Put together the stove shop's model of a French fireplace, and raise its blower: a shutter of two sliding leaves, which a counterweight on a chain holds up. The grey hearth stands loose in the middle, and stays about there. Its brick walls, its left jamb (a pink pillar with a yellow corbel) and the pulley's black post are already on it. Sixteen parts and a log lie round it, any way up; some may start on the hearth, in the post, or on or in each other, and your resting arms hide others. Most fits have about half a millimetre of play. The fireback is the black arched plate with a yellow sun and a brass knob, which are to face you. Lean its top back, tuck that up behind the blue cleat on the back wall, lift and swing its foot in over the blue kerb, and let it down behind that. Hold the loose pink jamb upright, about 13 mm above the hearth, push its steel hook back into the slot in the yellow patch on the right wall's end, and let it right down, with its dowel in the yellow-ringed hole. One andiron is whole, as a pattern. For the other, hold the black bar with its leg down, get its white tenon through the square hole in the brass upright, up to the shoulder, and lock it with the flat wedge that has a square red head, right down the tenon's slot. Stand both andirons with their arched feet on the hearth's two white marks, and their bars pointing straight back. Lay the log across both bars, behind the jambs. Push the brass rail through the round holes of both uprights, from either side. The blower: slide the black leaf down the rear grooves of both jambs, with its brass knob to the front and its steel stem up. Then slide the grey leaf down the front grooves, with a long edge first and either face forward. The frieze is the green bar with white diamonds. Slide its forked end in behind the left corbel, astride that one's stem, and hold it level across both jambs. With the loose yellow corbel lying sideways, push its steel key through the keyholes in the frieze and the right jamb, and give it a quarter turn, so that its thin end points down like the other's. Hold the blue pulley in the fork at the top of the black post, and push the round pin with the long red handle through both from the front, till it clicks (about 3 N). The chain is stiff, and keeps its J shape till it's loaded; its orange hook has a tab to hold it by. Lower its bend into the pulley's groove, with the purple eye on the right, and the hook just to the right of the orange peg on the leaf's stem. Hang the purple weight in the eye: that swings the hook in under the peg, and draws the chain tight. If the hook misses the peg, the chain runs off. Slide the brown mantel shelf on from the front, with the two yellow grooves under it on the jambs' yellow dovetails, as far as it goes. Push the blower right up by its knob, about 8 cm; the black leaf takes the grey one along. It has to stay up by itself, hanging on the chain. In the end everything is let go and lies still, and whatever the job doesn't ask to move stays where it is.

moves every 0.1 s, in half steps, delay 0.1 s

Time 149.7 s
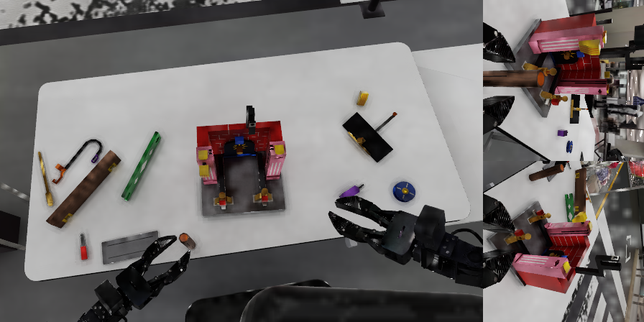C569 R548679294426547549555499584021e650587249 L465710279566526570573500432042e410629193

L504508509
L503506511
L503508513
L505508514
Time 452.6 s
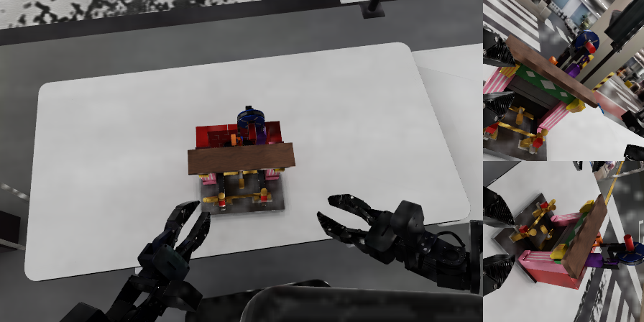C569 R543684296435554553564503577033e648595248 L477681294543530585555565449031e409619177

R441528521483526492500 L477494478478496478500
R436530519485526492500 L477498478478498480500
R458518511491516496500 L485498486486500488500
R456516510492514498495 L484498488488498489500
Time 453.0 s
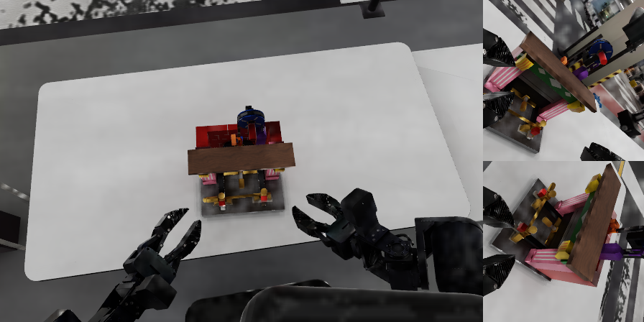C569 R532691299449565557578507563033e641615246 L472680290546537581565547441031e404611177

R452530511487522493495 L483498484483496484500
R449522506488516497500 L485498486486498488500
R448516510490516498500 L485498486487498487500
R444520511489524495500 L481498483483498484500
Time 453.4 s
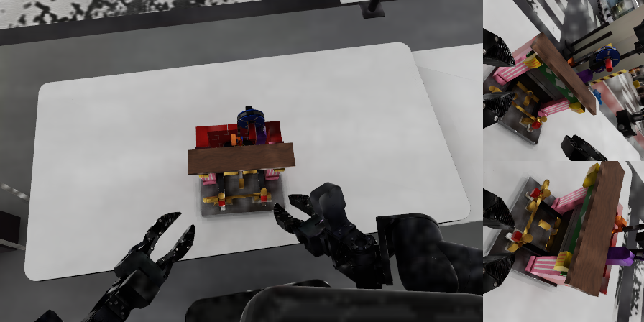C569 R523696301459571557585508552029e630629246 L469680287549540578571534438031e401606178

R441510506492518500500 L483500486486498488500
R444514511494520499500 L483500486484498488500
R444522519495526495500 L479500483479496483500
R446516510497518497500 L482498488487498487500
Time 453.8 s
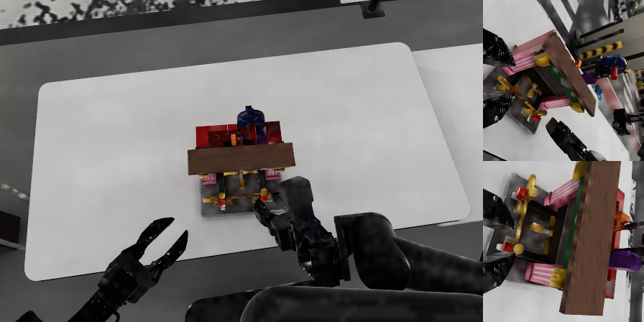C569 R512699304470575560593508536029e614642246 L466680284552544573575518436031e399600178

R463524516503518495500e427536478 L485500486486498488500
R472530522508522494500e427532472 L481502485485498486500
R474534514503520495500 L482500488486498488500e504490484
R486522507501510496500 L487502493493498494500
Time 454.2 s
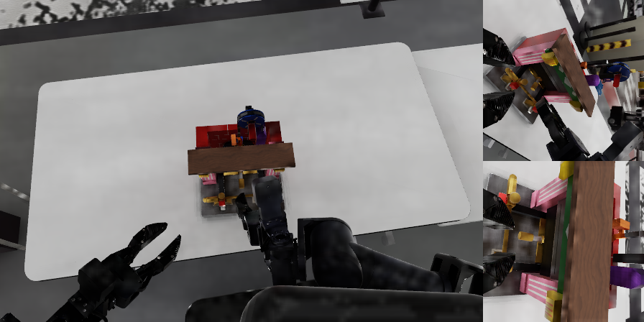C569 R504703308482574565597505522029e598650243 L463680281556546569577503436031e398597178

R490518508503508497500 L494500499
R493516513507510498500
R488518507505508497500
R493516504503506497500
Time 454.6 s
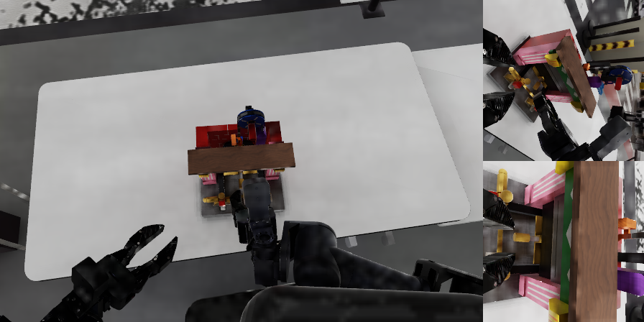C569 R502707310488572569599502515029e591652241 L462680280556546568577500436031e398596177

R492514506502506499500
R494512509502508499500
R494512507503506497500
R492510506503506497500
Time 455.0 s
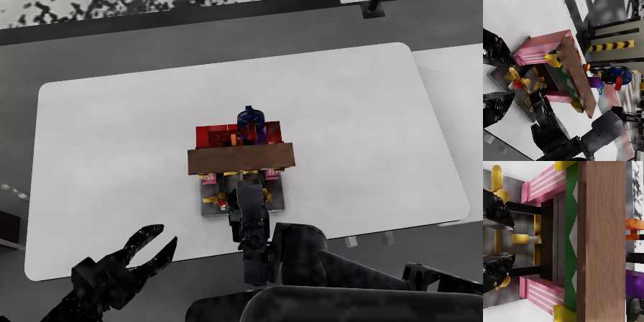C569 R500709312492571570599501510029e587653241 L462680280556546569577500436031e398596177

R497508503
hold
hold
hold
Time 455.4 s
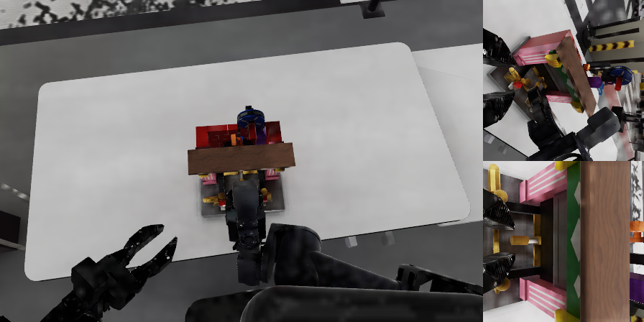C569 R500710312495570571600500508029e584653240 L462680280556546569577500436031e398596176

hold
R499510512
R497520522
R496518526502500500500
R499514522
R500512516
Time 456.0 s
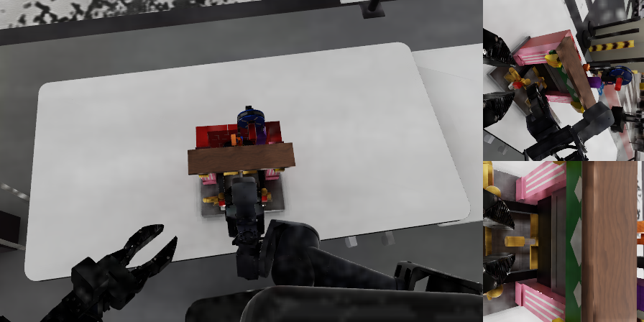C569 R499714316494570572600499509029e583653242 L462680280556546569577500436031e398596176

R499508512
R497506512e501496521
R499508514e502496525
R499508514
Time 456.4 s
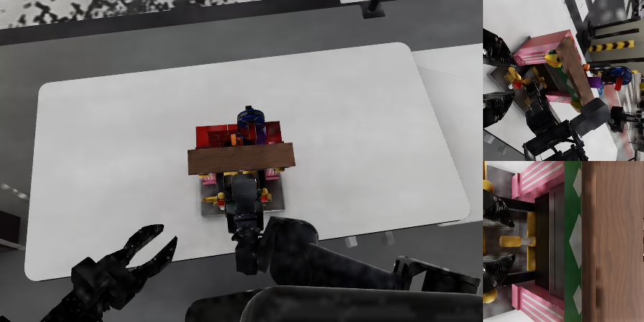C569 R499716318494570572600500508029e582653244 L462680280556546569577500436031e398596176

R500510510
R499508504
hold
hold
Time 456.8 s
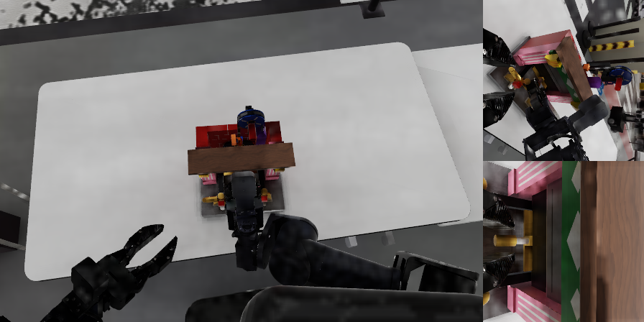C569 R499717320494569572600499508029e581652246 L462680280556546569577500436031e398596176

R500500500500500502472
R500500500500500502472
R500500500500500500481
R500500500500500500487
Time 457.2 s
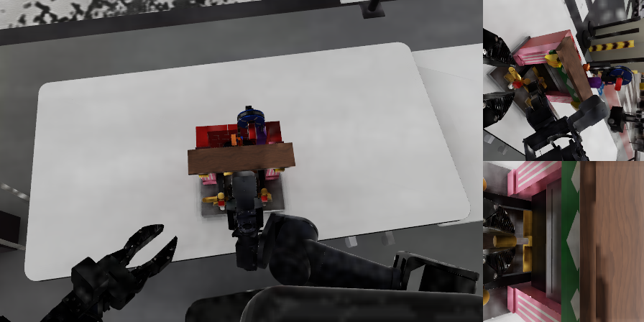C569 R499717320494569572600500508014e581652246 L462680280556546569577500436031e398596176

R500500500500500500487
R500500500500500500487
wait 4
R500492500
R500486500
R500474500
R500468500
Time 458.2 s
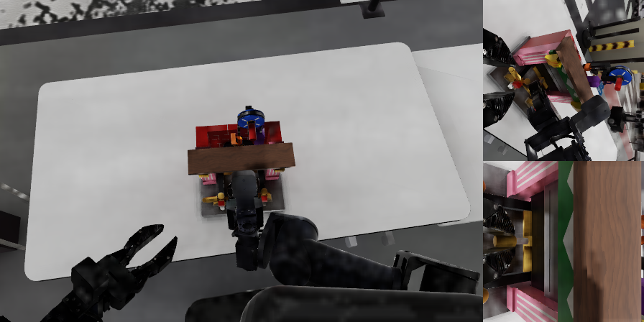C569 R499715320494569572600500508014e582652246 L462680280556546569577500436031e398596176

R500464502
R500466502
R500464502
R500464502
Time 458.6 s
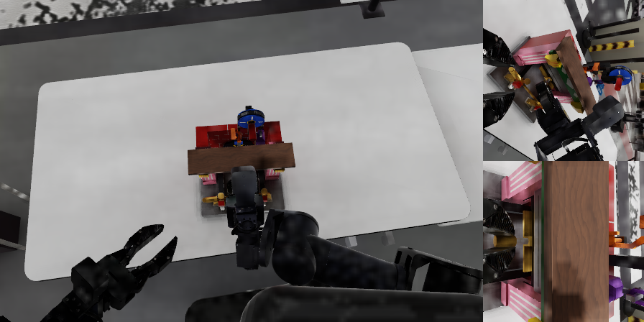C569 R499709320494569572600500508014e583652247 L462680280556546569577500436031e398596176

R500464502
R500464502
R500462502
R500462502
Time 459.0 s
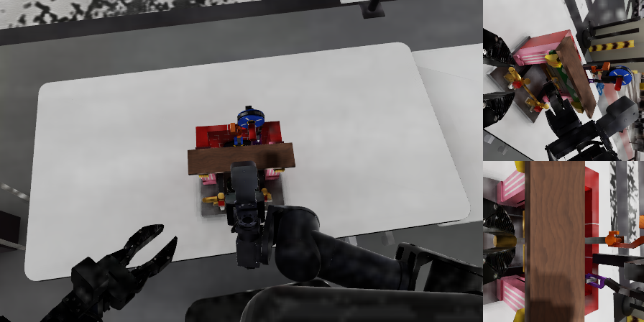C569 R499702320494570572600500508014e584652248 L462680280556546569577500436031e398596176

R500476502
R500490502
hold
hold
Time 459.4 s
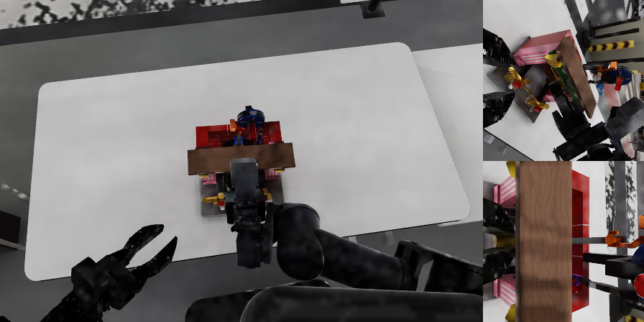C569 R499698320494569572600500508014e584652249 L462680280556546569577500436031e398596176

hold
hold
hold
hold
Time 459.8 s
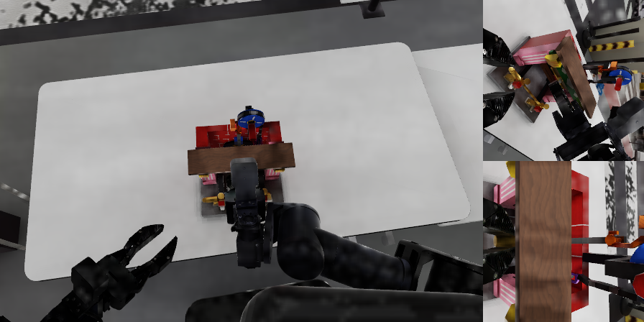C569 R499698320494569572600500508014e584652249 L462680280556546569577500436031e398596176

hold
R500496500
R500494500
R500494502
R500494500
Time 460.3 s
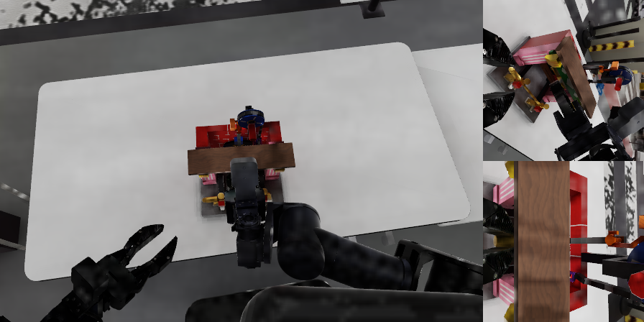C569 R499698320494569572600500508014e585652249 L462680280556546569577500436031e398596176

R500492500
R500492502
R500494502
R500492500
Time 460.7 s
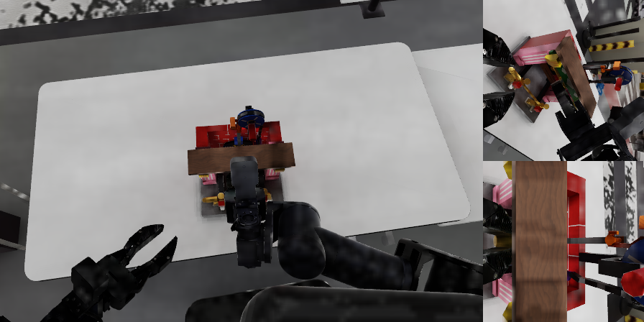C569 R499697320494569572600500508014e585651249 L462680280556546569577500436031e398596176

R500494500
Re498502491
Re498502491
hold
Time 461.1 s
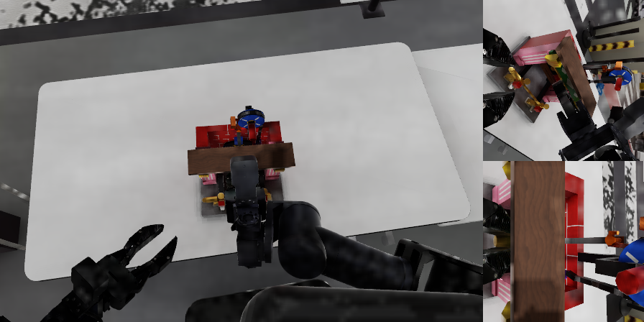C569 R499696320494569572600500509014e584652249 L462680280556546569577500436031e398596176

hold
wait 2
R500500500502500500514
R500500500500500500511
R500500500500500500509
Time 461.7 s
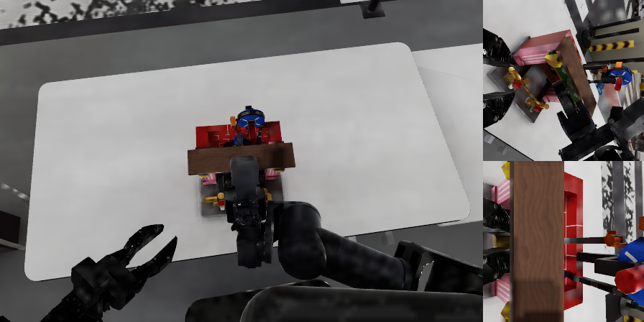C569 R499695320494569572600500508018e584652248 L462680280556546569577500436031e398596176

hold
hold
hold
hold
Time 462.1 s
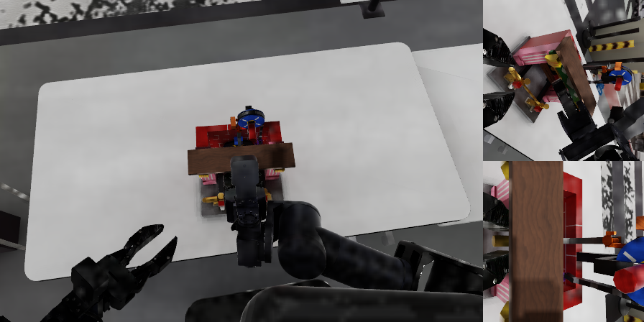C569 R499695320494569572600500508024e584652248 L462680280556546569577500436031e398596176

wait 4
R502484482
R503466462
R506448440498496501500
R513438431497494505500
R534452455497482514500e571494462
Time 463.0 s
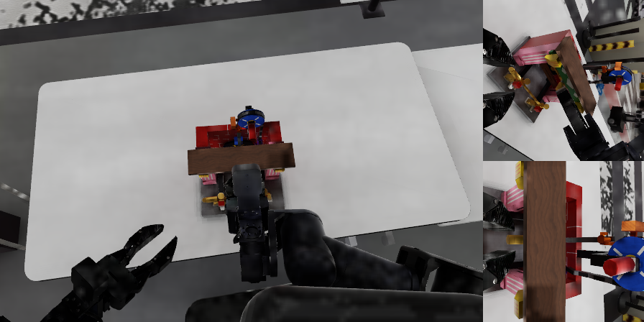C569 R500687312493569572600500509024e589651246 L462680280556546569577500436031e398596176

R551472475496470517500e613476468
R578484494497470514500
R575484497499468512500
R577488496504468507500
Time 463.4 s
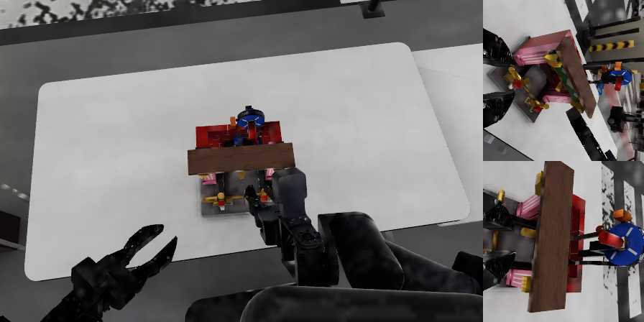C569 R510682306470569566595512530024e609645242 L462680280556546569577500436031e398596176

R578490492508468502500
R549496493506480499500
R547496493510482500500
R555494484514472503500
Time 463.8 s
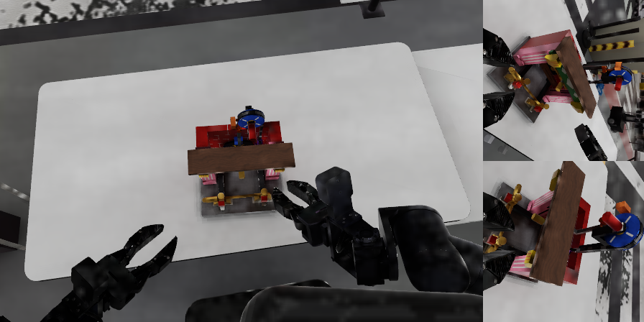C569 R522680305455565562586513549024e632627243 L462680280556546569577500436031e398596176

R573500480516468500500
R570498476518468500500
R565504470516472502500
R557510470512476501500
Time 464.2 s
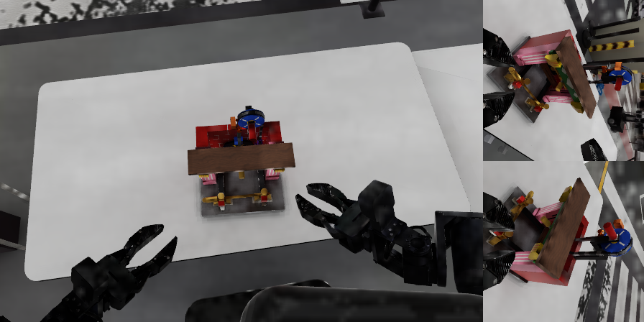C569 R534678301439555558572507569024e646605244 L462680280556546569577500436031e398596176

R545512474508482500500
R526510486504490499500
R519508488504492501500
R520502486506490501500
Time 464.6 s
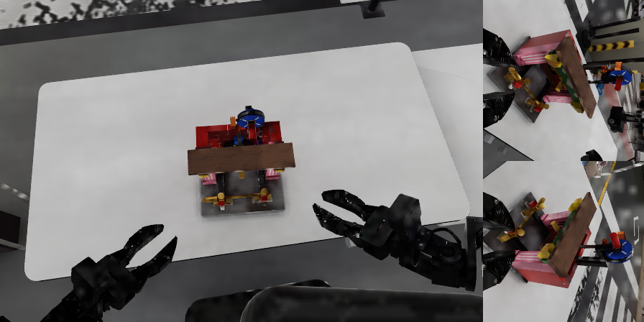C569 R541678298432550554564503577024e649594247 L462680280556546569577500436031e398596176

R524508487504492499500
R519506490502492500500
R516504492502492500500
R516504492504494499500
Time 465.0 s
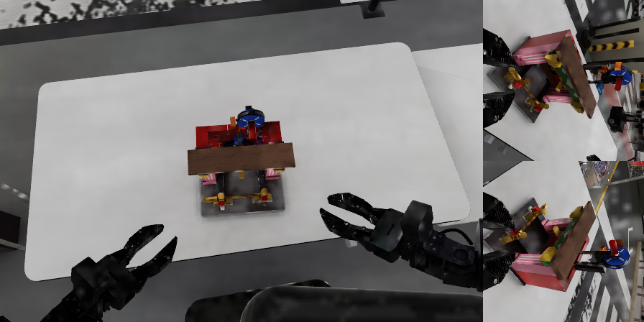C569 R544679295428548551558501581024e650590248 L462680280556546569577500436031e398596176

R514502491504494501500
R514504491502494500500
R512504495
R505502497
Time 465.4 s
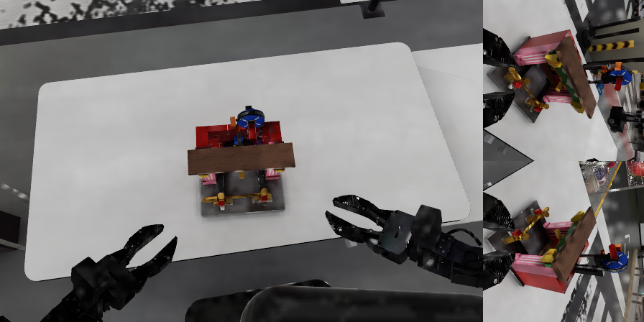C569 R547679294426546549555500584024e650588249 L462680280556546569577500436031e398596176

hold
hold
hold
hold
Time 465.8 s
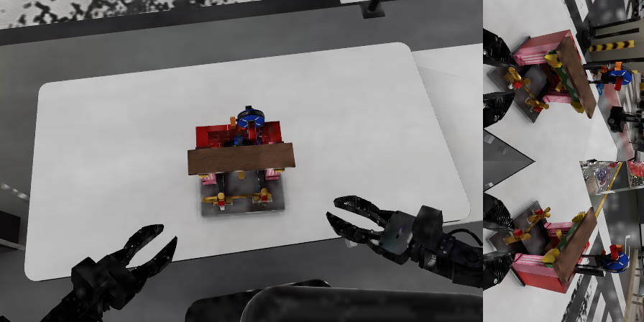C569 R547679294426546549555499584024e650588249 L462680280556546569577500436031e398596176

hold
hold
hold
hold
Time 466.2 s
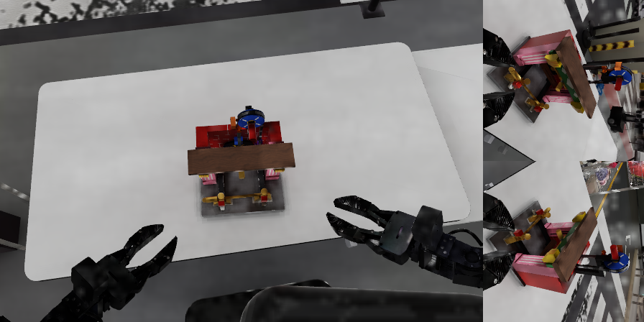C569 R547679294426546549555499584024e650588249 L462680280556546569577500436031e398596176

hold
hold
hold
hold
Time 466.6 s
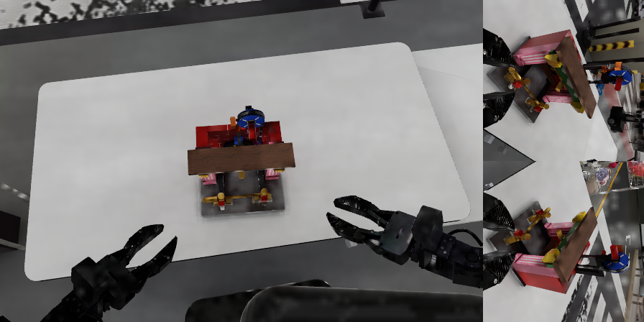C569 R547679294426546549555499584024e650588249 L462680280556546569577500436031e398596176

hold
hold
hold
hold
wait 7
done
